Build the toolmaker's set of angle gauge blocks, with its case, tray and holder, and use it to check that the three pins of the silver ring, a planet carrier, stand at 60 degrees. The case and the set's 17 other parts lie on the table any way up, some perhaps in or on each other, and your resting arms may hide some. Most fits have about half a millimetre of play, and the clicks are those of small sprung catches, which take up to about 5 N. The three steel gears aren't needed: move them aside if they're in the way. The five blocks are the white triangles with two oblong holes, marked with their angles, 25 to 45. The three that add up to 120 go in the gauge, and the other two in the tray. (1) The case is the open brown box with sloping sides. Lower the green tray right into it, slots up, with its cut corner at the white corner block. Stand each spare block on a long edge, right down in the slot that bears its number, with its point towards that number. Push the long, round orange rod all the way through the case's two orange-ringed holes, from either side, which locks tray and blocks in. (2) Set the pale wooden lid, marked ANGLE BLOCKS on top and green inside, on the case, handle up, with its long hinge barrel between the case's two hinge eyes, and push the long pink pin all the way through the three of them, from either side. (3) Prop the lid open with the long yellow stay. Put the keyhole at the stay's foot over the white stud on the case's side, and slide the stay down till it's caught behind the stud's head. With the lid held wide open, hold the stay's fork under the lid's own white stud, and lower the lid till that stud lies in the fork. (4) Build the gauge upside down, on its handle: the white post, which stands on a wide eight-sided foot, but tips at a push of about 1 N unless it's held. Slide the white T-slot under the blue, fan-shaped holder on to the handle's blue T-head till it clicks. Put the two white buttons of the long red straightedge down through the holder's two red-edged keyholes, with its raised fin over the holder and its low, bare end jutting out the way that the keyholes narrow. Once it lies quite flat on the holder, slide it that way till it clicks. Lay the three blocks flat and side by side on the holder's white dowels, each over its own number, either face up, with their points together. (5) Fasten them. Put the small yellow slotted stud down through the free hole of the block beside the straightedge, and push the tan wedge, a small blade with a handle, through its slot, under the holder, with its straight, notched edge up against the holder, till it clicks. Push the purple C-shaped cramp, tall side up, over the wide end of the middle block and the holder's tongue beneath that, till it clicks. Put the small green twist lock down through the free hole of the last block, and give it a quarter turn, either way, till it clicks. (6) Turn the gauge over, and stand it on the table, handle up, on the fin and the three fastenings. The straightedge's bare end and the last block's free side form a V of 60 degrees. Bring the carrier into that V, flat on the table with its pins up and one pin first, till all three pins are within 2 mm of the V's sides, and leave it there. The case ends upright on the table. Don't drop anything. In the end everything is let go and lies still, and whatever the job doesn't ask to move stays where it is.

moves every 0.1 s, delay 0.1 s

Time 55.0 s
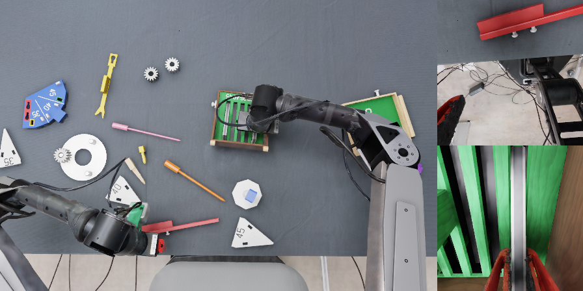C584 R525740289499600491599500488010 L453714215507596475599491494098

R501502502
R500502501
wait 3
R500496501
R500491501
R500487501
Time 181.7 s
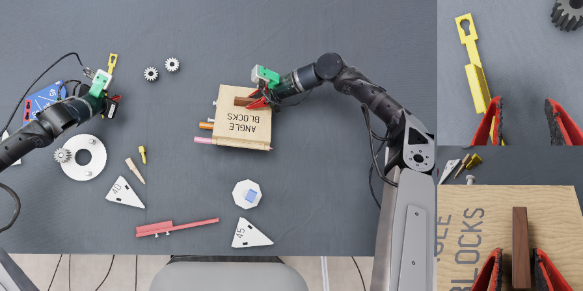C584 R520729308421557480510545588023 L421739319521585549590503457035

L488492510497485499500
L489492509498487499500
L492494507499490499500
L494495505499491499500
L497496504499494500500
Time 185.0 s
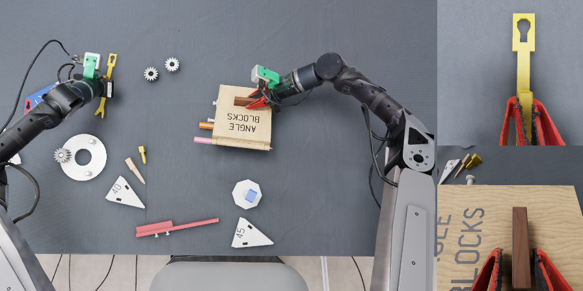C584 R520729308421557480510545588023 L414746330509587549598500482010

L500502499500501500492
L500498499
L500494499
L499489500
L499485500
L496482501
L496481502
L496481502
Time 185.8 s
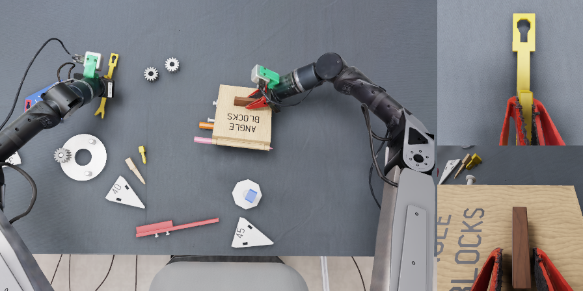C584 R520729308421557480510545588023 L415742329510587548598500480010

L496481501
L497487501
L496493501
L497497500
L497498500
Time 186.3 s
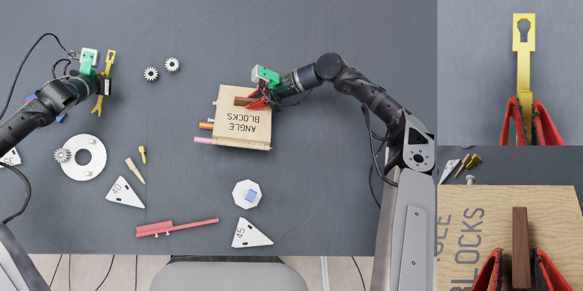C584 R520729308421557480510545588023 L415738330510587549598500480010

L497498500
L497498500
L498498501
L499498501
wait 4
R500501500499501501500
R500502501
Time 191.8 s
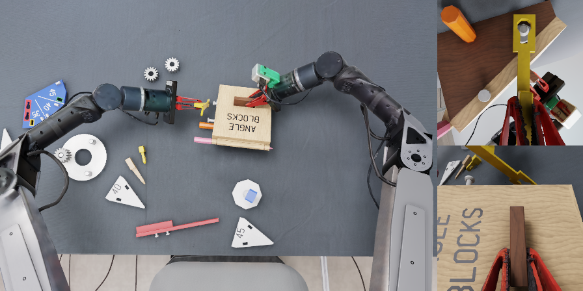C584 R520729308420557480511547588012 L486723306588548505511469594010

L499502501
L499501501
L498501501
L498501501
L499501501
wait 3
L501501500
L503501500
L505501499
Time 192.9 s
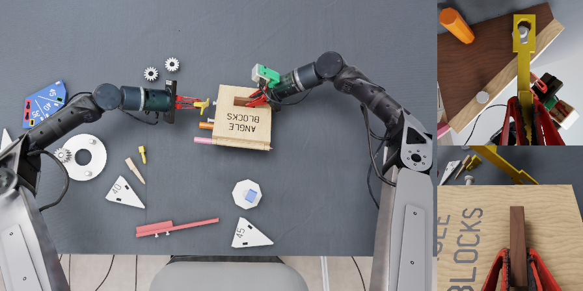C584 R520729308420557480511547588012 L486723307588547506511469594010

L506501499
L507501498500501501491
L507501498
L505500499
L505499499
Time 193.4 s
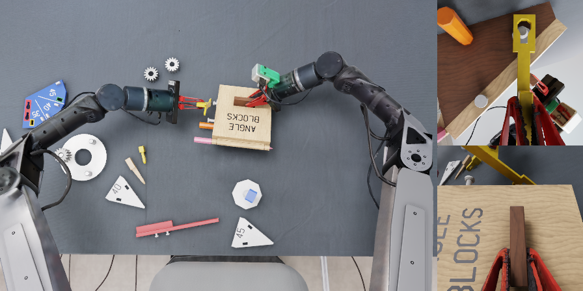C584 R520729308420557480511547588012 L488724307587548505511469594010

L504499498
L504499498
L504499497
L504499498
L505499498
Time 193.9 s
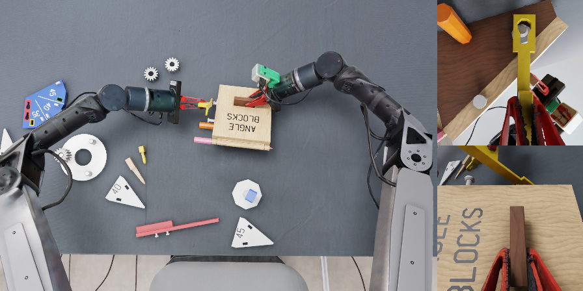C584 R520729308420557480511547588012 L489724307587548506511469594010

L504499498
L504499498
L505499498
L504499498
L505499498
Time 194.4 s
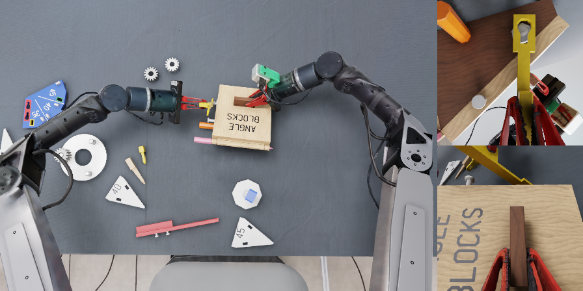C584 R520729308420557480511547588012 L490724306587548506511469594010

L505499498
L504499498
L505499498
L505499499
L505499499
L506499498
L507499498
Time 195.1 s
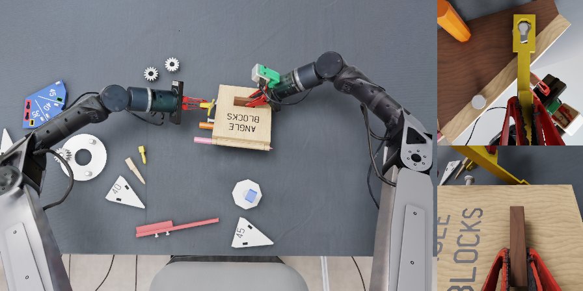C584 R520729308420557480511547588012 L490724306587549506511469594010

L507499498
L504499499
hold
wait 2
L501500499499501499491
L501501500
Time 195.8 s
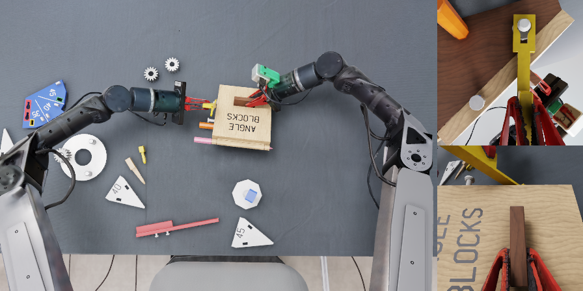C584 R520729308420557480511547588012 L492724306588548505511469594010

L502502500
L502503500
L502504500
L502504500
L502503499
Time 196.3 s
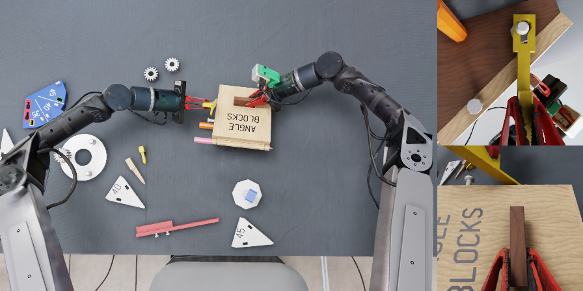C584 R520729308420557480511547588012 L492725307588548505511469595010

L502503499
L502503499
L502503500
L502503500
L502503500
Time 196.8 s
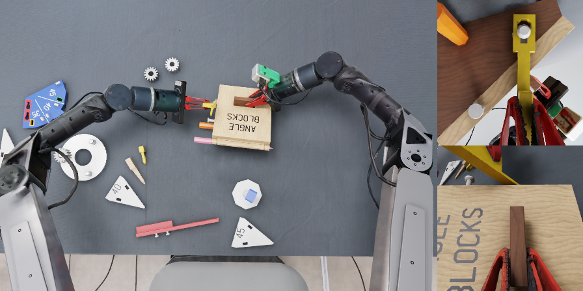C584 R520729308420557480511547588012 L492726307588548505512470595010

L502503499
L502503499
L502503500
L502503500
L502503500
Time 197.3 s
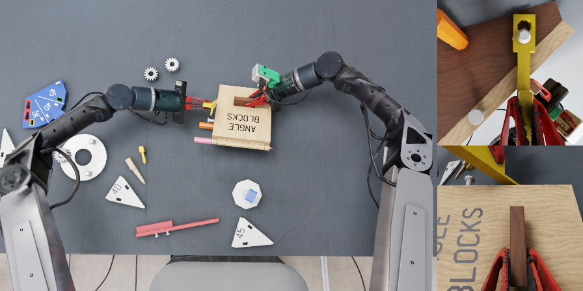C584 R520729308420557480511547588012 L492727307588548505511470595010

L502503500
L502503499
L502503499
L502503499
L502503499
L502503499
L502502499
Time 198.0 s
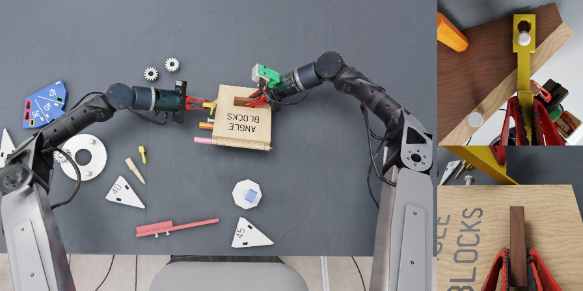C584 R520729308420557480511547588012 L492727307588548504512470595010

L502502499
L502502499
L502502499
L502502499
L502502499
L502502499
L502502499
L502501499
R501494501505500500490 L502502499
R501488503510500499490 L502502499
R502485505512500498490 L501502499
R501482504514500498490 L501502499
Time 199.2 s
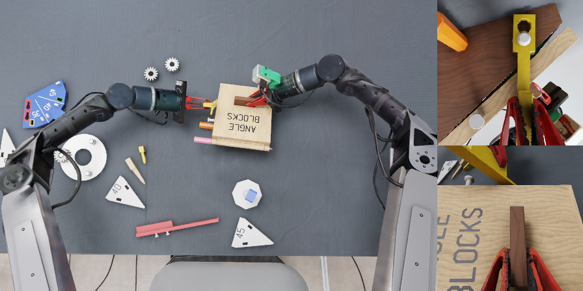C584 R521727308421559485512539591012 L492727307588547504512470595010

R501481504515500498490 L501502499
R501483503513499499490
R501483503513499499490
R501482502514499499490
R501483502513499499490
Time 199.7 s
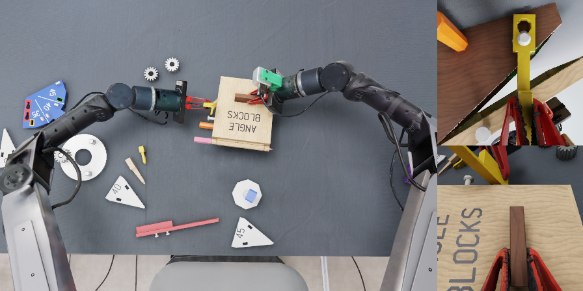C584 R521720309423563498514520597012 L492727307588547504512470595010

R501483501513499499490
R500481500514499498490
R500483500513499498490
R500483499513499499490
R500482498514499499490
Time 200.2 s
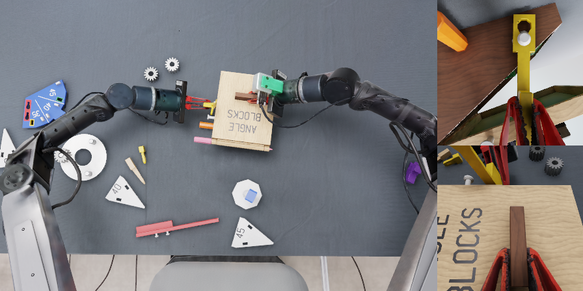C584 R521715308424565509514502599012 L492727307588547504512470595010

R500484498513499499490
R500484497513499498490
R500483496514499498490
R500485496512498499490
R500485495512498499490
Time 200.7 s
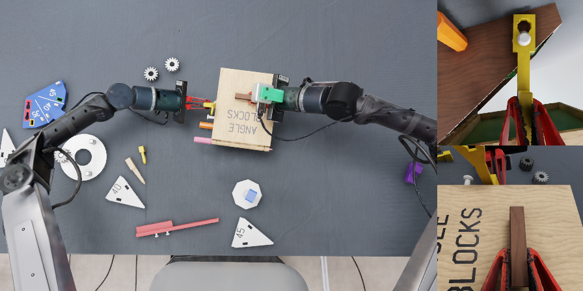C584 R521708306426563523514480597012 L492727307588547504512470595010

R500484494513499498490
R500485494512499498490
R500486493512499498490
R500486491514499498490
R500489492511499498490
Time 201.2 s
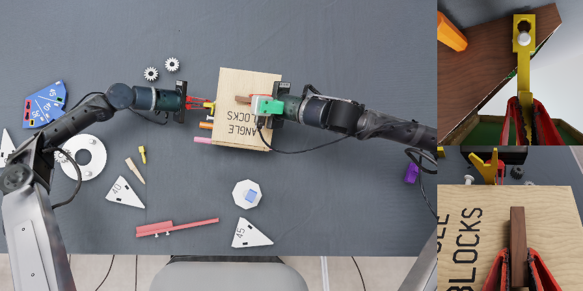C584 R520703303428559536513460591012 L492727307588547504512470595010

R500490492510499498490
R500488491512500498490
R500489491511500498490
R499490490511499498490
R499490489512499498490
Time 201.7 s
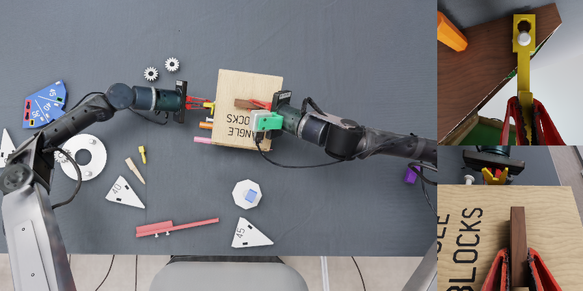C584 R520698300429553546511444582012 L492727307588547504512470595010

R500491490511500499490
R500492489511500499490
R500492488512500498490
R500493490510500498490
R500494490509500499490
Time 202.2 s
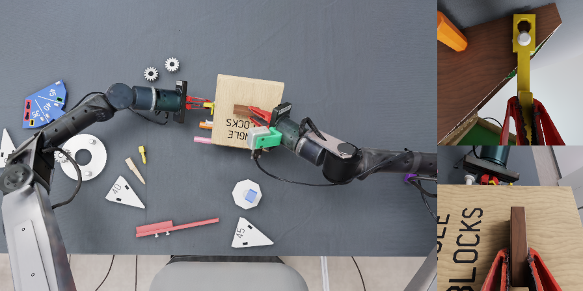C584 R519694295430545556510429570012 L492727307588547504512470595010

R500495491509500499490
R500496491508500499490
R501497492507500499490
R500497493506500499490
R500498493505500499490
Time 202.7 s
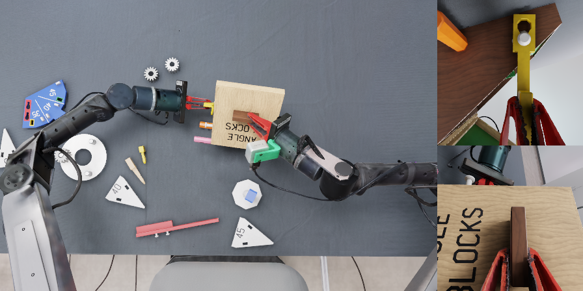C584 R519692291431537562508419557012 L492727307588547504512470595010

R500498494505500499490
R500498494505500499490
R500498494504500499490
R500499495503500499490
R500499496503500499490
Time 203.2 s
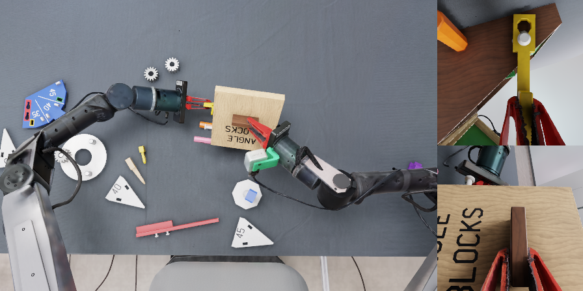C584 R518691288432532565507414550012 L492727307588547504512470595010

R500499496503500500490
R500499496503500500490
R500500496
R500500497502500499490
R500500497
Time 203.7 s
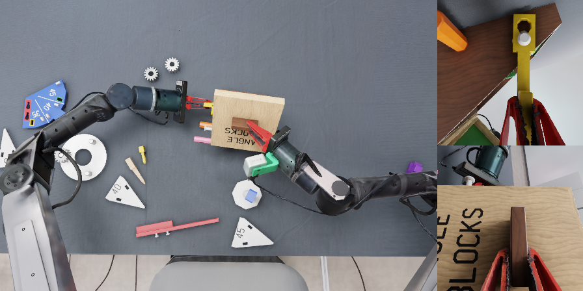C584 R518690286432529567507411545012 L492727307588547504512470595010

R500500497502500499490
R500500498
R500500498502500500490
R500500498
R500500497501500499490
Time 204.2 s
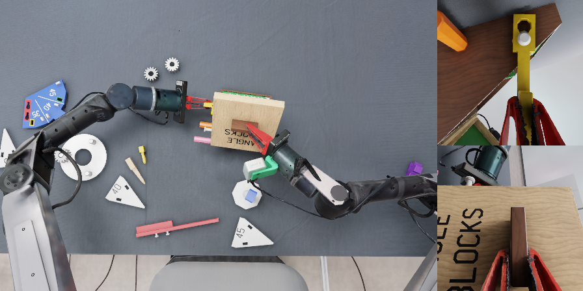C584 R518690285432526568506409542012 L492727307588547504512470595010

R500500497502500499490
R500500498
R500500498501500500490
R500500498501500500490
hold
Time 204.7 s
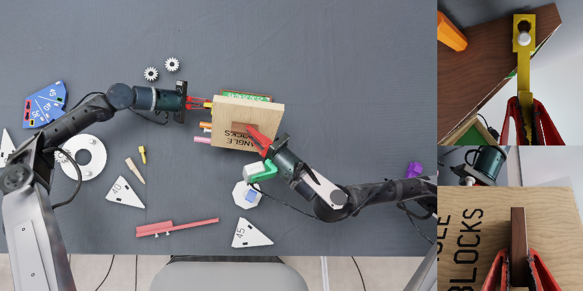C584 R517690284432524569506408538012 L492727307588547504512470595010

hold
hold
hold
L499502498503501500491
L499502497507502500491
L498503497508501499491
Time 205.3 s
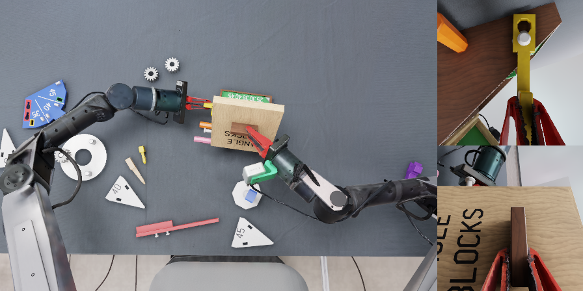C584 R517690284432524569506408538012 L492727307588547504513467594010

L498503497508500499491
L498503497507499499491
L498503497507499499491
L498503497507499499491
L498504497507499499491
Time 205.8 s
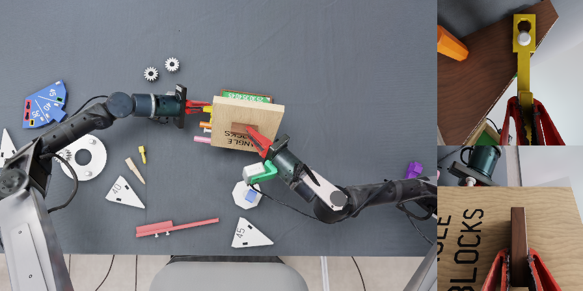C584 R517690284432525569506408538012 L492728305589544510513454588010

L498504497507499499491
L499503496507499499491
L499503496507500499491
L498504496507500499491
R500501503498500500490 L499503497504499500491
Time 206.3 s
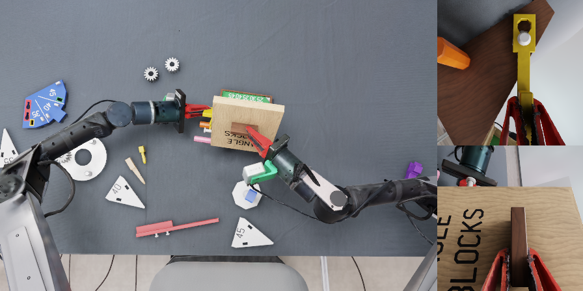C584 R517690284432525569506408538012 L492729303590540516512442580010

R501501505495500500490 L499502499
R501501507494500501490
R501501507494500501490 L499501500498500500491
R501502507493500501490
R501502507494500501490 L499500500
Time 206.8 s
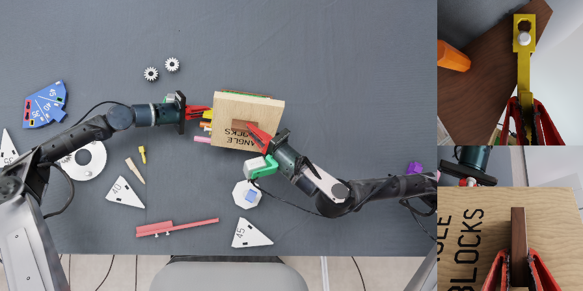C584 R518690286432530566507412547012 L492729303590540517512441580010

R501501505496500501490
R501501505496500501490
R500501505496500500490 L499500500498500500491
R500501505496500500490
R500501504496500501490 L499500501
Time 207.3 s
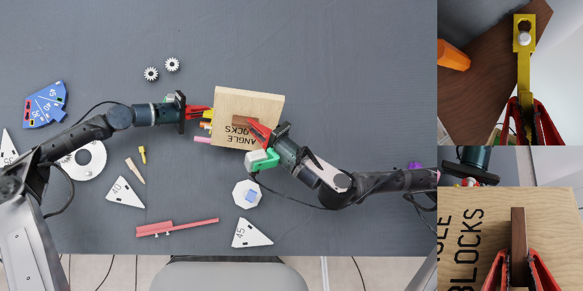C584 R518691288431535564507416554012 L492729303590540516511442581010

R501501504497500501490 L499500501498500501491
R501501504497500501490
R500501504497500500490
R500501503
R500501503498500500490
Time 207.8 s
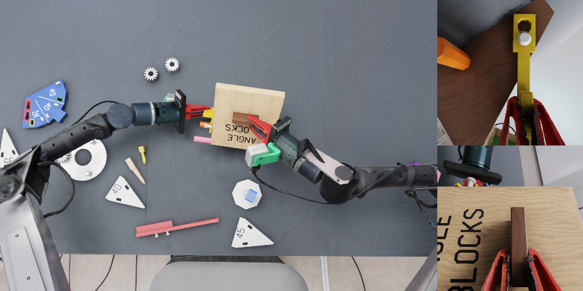C584 R518691290431537562508419558012 L492729304590541516512443581010

R500501503497500501490
R500501503 L499501500499501500491
R500501503498500500490
R500501502
R500501502498500500490
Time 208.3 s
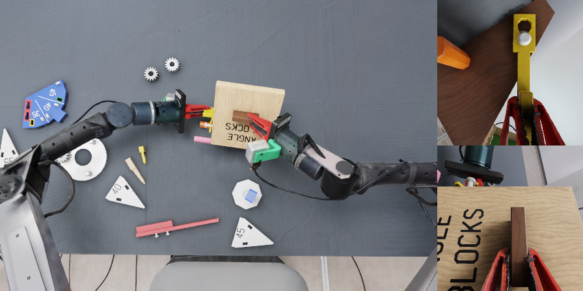C584 R519692291430539560509421561012 L492729304590541515512444582010

R500501502 L499501500
R500501503498500501490
R500501503498500501490 L499500500499500501491
R500501503498500500490
R500501502
